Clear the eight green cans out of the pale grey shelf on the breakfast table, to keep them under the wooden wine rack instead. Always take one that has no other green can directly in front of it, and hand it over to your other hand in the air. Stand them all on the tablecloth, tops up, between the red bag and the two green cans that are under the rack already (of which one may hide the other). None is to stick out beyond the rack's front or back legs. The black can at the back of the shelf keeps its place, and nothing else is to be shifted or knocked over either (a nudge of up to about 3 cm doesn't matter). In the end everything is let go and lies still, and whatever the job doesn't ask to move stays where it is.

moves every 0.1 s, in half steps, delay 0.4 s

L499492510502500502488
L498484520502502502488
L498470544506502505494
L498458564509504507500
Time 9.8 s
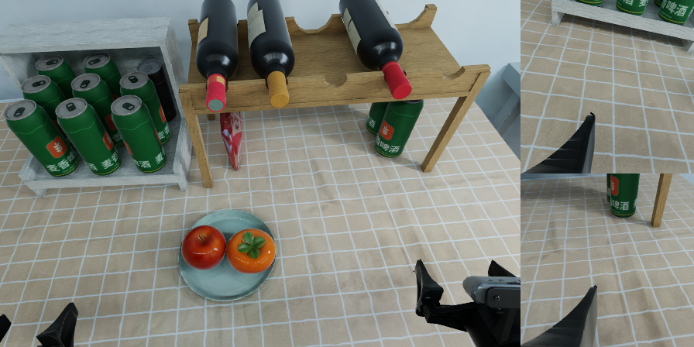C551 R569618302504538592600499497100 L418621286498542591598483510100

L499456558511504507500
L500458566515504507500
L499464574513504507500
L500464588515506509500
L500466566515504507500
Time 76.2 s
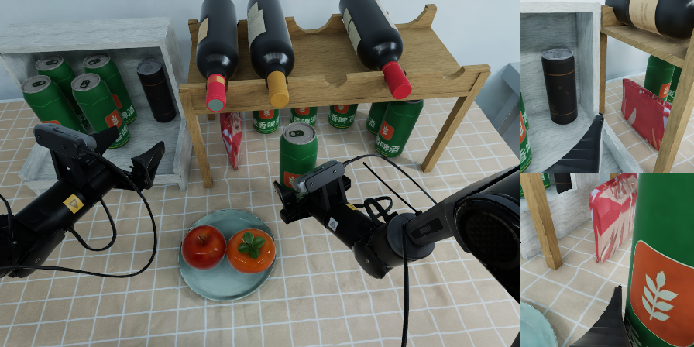C551 R511628353451529582586499551065 L446596350540513591592498460089

R502448585515522507490 L446506537502476500500
R502450583515522509490 L446506537502476500500
R502448591515524509490 L442506541500476500500
R502442603515526507490 L433510548500472502500
R504440587515524507490 L444508539500476502500
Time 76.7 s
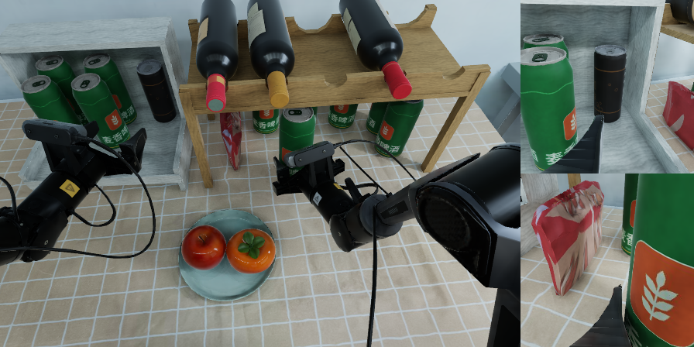C551 R512629368465527590593498537065 L435599359523512596597498477089

R504440587517522508490 L448508535500478502500
R503442593517524508490 L450508536502478500500
R503442597517524508490 L448508535502478500500
R504442589517524508490 L455506530502480500500
R508442581517522508490 L462502524502484500500
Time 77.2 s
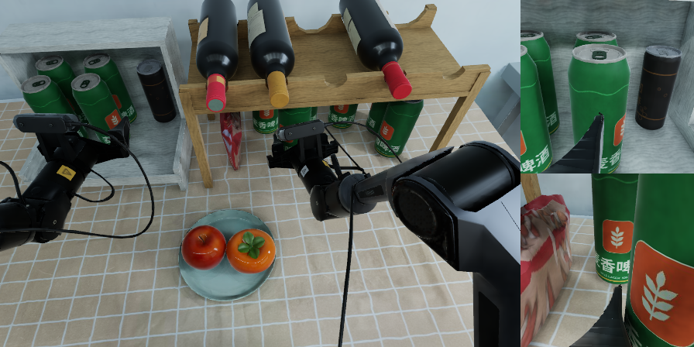C551 R512628383477527594597497524065 L424601367507513599600498493089

R509470555511516507490 L476496516502490502500
R511490531507510507490 L487494509
R511502515505506507490 L494496503
R509498513505506507490 L496498502
R509488513507506507490 L496498502
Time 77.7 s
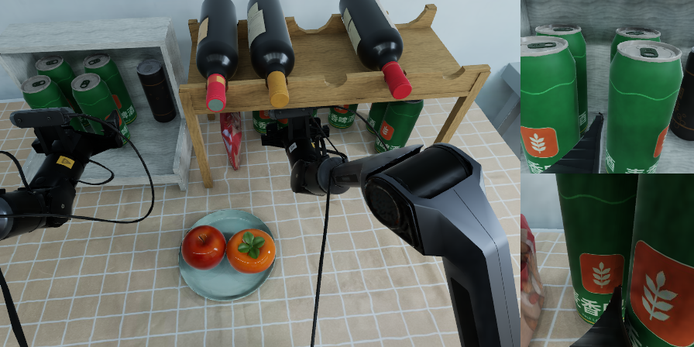C551 R512629398489525596599497512065 L415604373494513599600498506089

R507478513507504507490 L496496502
R507468515509504507490 L498498502
R505474511509504507517 L498498502
R505478509507504507517 L498496502
R503484506508504505513 L498496502
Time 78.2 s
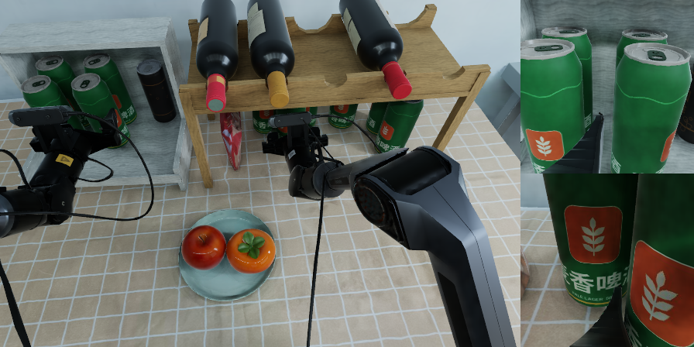C551 R513638398491530595599496510065 L415603374493512599600499507089

R500500500502502504500 L498496502
R498508498 L498496502
R498512496 L498496502
R500514498
R502514498
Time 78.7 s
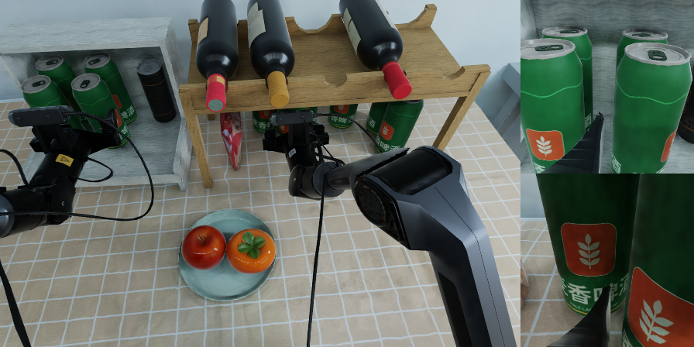C551 R513636398492527596600497509081 L414603374493512599600499507089

R500514498
R500514498
R500512498
R500514498
R500514498
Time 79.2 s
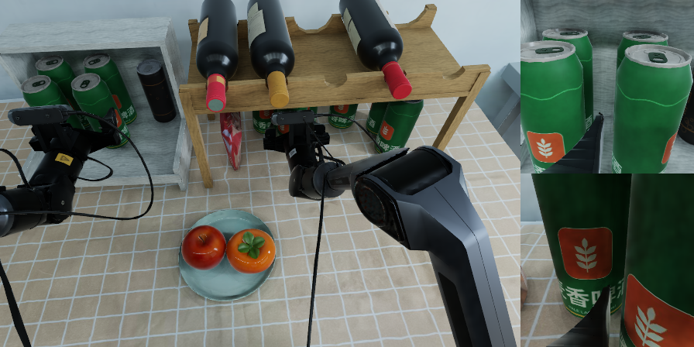C551 R514635398493526596600498508081 L414603374493512599600499508089

R500512500
R500512500
R500512500
R498512498
R500512500
R500512500
R500510500
R498508500
R498508500
R500508500
R500508500
R500508500
R500508500
R500508500
R498508500
R498506500
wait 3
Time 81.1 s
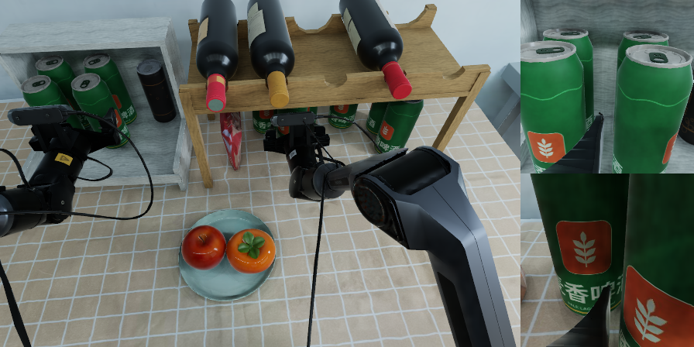C551 R514636398493527596600499508081 L414603374493512599600499508089

R499494488 L499502510
R500490476 L498506520
R503482450 L496514542498496500500
R506474432 L495520556498494500500
R506472440 L495520548
R503472446502498502500 L496518540
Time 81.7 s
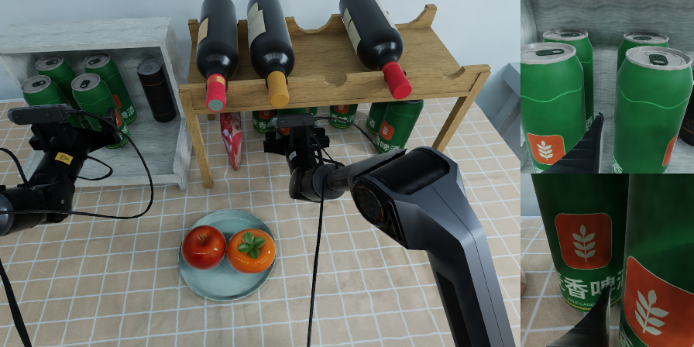C551 R514637397493527596600498508081 L414603375492512599600499508089

R501472452502496502500 L501516532498498500500
R500472456502494502500 L501514530
R496474461502492502500 L502512526
R495476467502492500500 L504510520
R496480476 L505510515498500500500
